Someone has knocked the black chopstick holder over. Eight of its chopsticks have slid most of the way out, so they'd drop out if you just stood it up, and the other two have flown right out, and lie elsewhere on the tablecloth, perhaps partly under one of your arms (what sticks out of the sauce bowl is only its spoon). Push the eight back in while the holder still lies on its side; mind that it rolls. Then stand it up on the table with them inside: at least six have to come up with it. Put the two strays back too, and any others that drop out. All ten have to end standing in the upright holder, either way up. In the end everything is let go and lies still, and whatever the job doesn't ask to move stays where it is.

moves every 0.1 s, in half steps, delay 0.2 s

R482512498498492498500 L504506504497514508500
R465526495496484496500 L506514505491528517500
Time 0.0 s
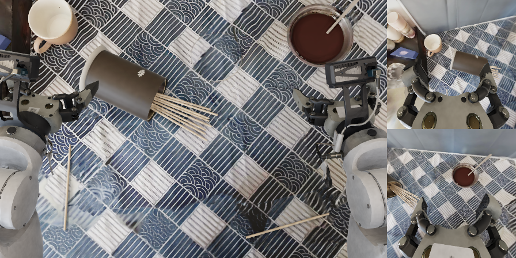C583 R556669291489562578599498516121e569662169 L439661295515555582598503481121e424658172

R455534492494482495500 L503516508490530519500
R457534492492482495500 L503514510490530519500
R455534492494480495494 L505514510490532519500
R457532494494480495494 L505514510492532519500
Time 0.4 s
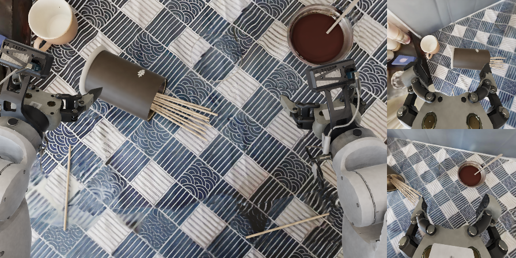C583 R549674290482565574596496527121e570662170 L441664295523563574591512461121e418656177

R457532494494480495493 L505514510492532519500
R457530496494482495500 L505516510490532519500e444474545
R455532494494482495500 L505514510490530521500e442468547
R455532494494480495500 L503516510490532521500
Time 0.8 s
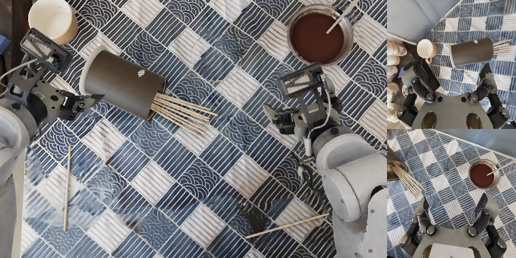C583 R540681289475569568591494540113e571662172 L443668296532571563577519439121e410653186

R457532494494480495500 L507516509490532519500
R459532494494482495500 L503514510492530519500
R457532494494482495494 L505514510492532519500e448450551
R457532494494482495494 L505514510490532521500e447442555
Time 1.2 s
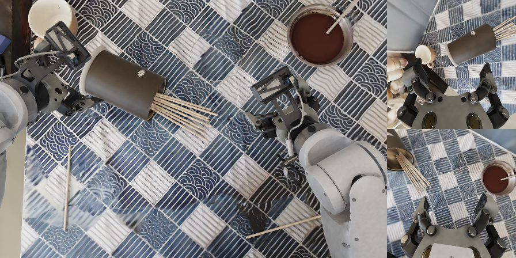C583 R531687287469573561585493552113e571662175 L444672296534580549557524422121e401646196

R457532494494482495494 L499516508490532523500
R457532494494480495500 L505514508490532519500
R457530494494480495500 L503514510490530519500e485454554
R455530494494482495500 L503514512492530519500e483448554
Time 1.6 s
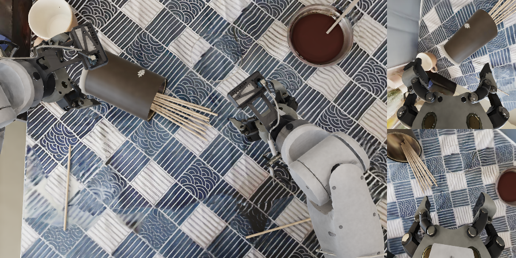C583 R523694286464577553577492564106e571662179 L445676297532588535533524409121e395638206

R455530494494482495495 L501514510492532521500
R455532492494480495495 L505514510490532521500
R455530494494480495495 L507514509490532519500
R455530494494482495500 L503512510492532519500e472372573
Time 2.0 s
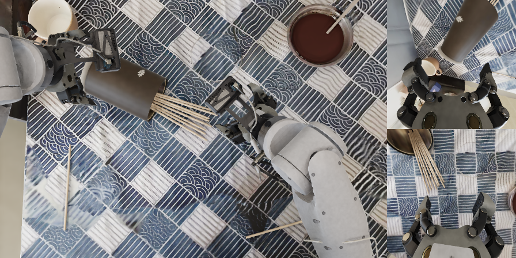C583 R513701284460581543565492575101e569662185 L448680298526595519504519402121e393624219

R455530494494482495500 L489512511492530525500
R455530494494480495500 L487512513492532525500
R474516498496488496500 L491506511495518516500e520402548
R476514498498492498495 L485504511497516516500e532418541
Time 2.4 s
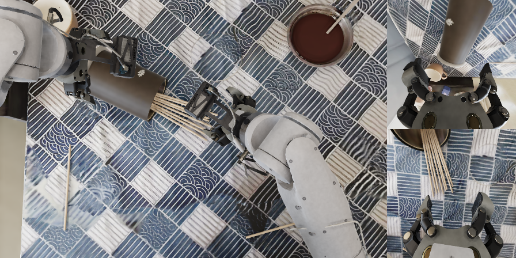C583 R505707283458584534555494583100e567662190 L448683299518598508481512403121e394604231

R472518496498490498495 L495506506493522515500
R471520494496488496500 L495504508495520516500
R484510499498492498500 L493502511499510510500
R486506499498494498500 L497504506499510508500e532466517
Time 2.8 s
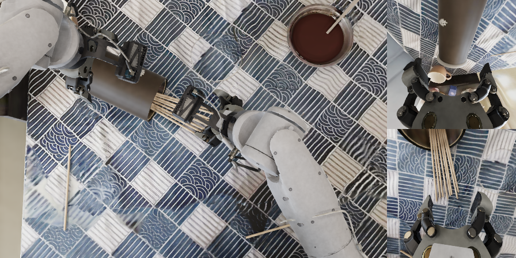C583 R500710282458586529549495587096e565661193 L448684299510599503468506405121e401589239

R484508497498494498500 L496504504497510508500e538464519
R484508497498494498500 L499500506499510508500
R486508497498494500500 L495502506499510508500
R486508499498494500500 L500504502499508506500e533478513
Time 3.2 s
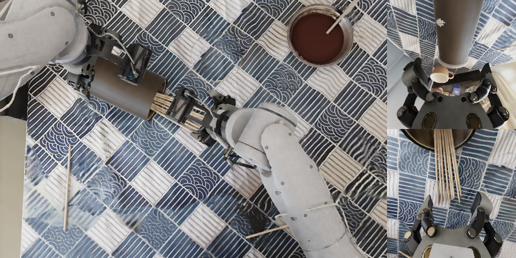C583 R498712281458587527546495588096e563661195 L447685300506600501462503408121e407584242

R486508497498494498500 L498502504499508506500
R486506497 L498502504497508506500
R490504499 L498502504498504504500e523488506
R496502500 L496498504
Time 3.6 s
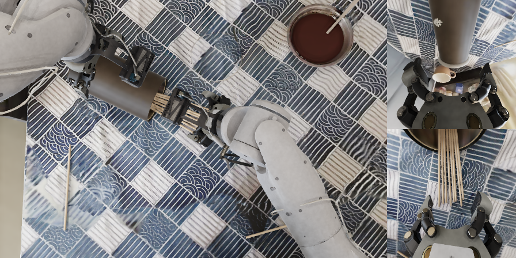C583 R496713281458587524543496590096e562660197 L448686300503600498457500410121e412581244

L498498502
hold
hold
hold
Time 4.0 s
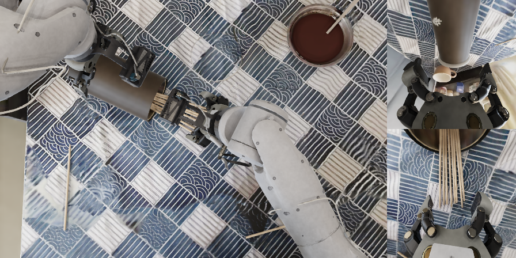C583 R495714281458587524543496590096e562660197 L447686300502600498456499410121e414580245

hold
R498506498
R500510498
R500514496500498500500
R500512496
R502512496
R504512498
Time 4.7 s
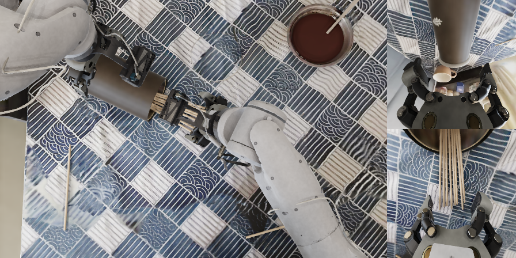C583 R495715281457587524542496590096e562660197 L447686301502600499456499410121e414580245

R504514498
R504514498
R502512496
R502510498
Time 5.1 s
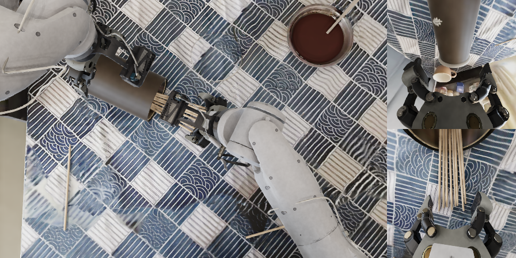C583 R495717281457587524542496590096e562660197 L447686300502600498456499410121e414580245

R502512498
R504512498
R504512498
R500500500500500500500
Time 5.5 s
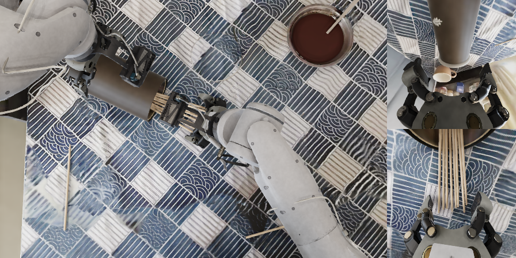C583 R494719281456587525542496590096e562660197 L447686300502600498456499410121e414580245

R500500500
hold
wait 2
R506498495500500498484
R511496493498500496484
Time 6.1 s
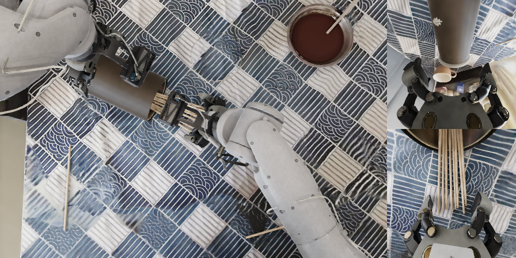C583 R494719281456587525542496590096e562660197 L447686300502600498456499410121e414580245

R508496495500500498477
R504498498502502500485
R504498500502502500479
R502498500502500500485
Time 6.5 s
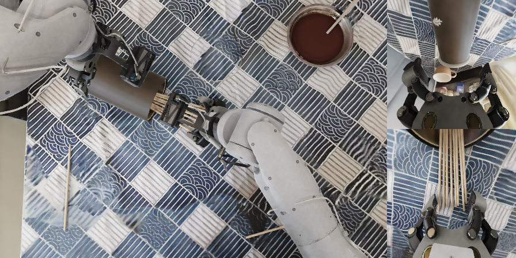C583 R495718281458587525542495590068e562660197 L447686300502600498456499410121e414580245

R502500500502500498478
R502500498504500498485
R502500498504500498479
R500500498504500498485
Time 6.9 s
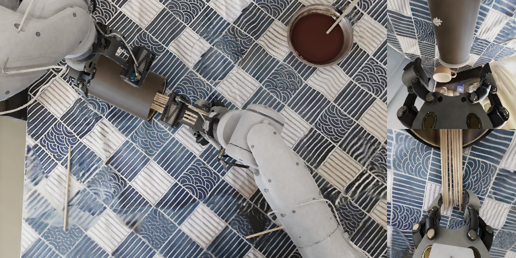C583 R495717281459587527542492590042e562661196 L447686300502600498456499410121e414580245

R500500500504500498478
R500500498502500500485
R490498505502500500476
R479498510502500500477
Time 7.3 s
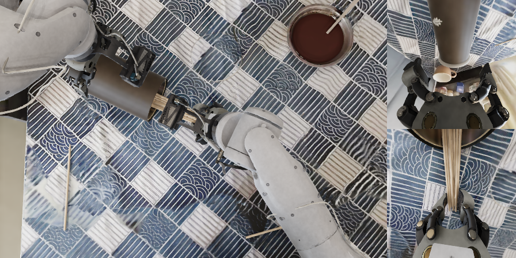C583 R495717281460587528542491590024e562661196 L447686300502600498456499410121e414580245

R463498515500500500478
R459498518
R471500511500500500483
R477502508500500500484
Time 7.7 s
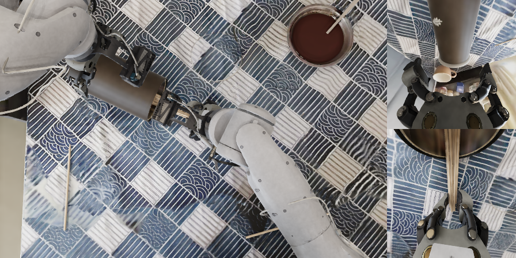C583 R489716284459587528543491590015e558660199 L447686300502600498456499410121e414580245

R478508506500500498488
R478510504
R484510501
R490510499
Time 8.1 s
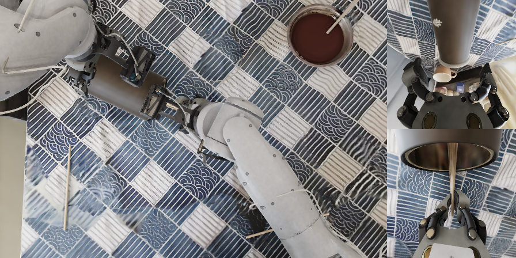C583 R485715286459586529543490590004e555659202 L447686300502600498456499410121e414580245

R492510499
R490510499
R490510499
R490510499
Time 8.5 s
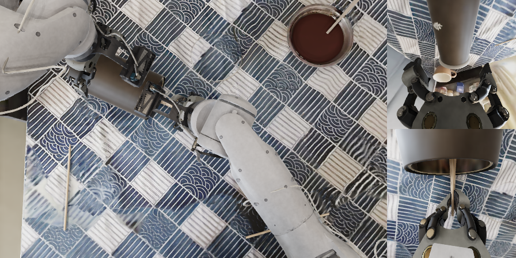C583 R483715288459586529543490590004e553658203 L447686300502600498456499410121e414580245

R492510499
R498510496500498498535
R501510494500498498535
R503510494498500496526
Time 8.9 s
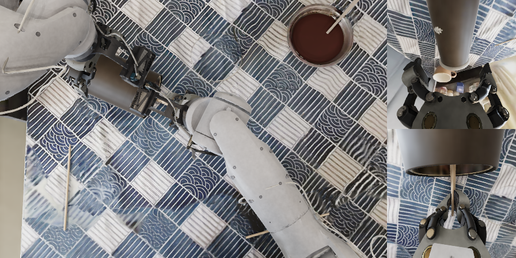C583 R480715288458586529543490590012e552658204 L447686300502600498456499410121e414580245

R504506498500500498507
hold
hold
hold
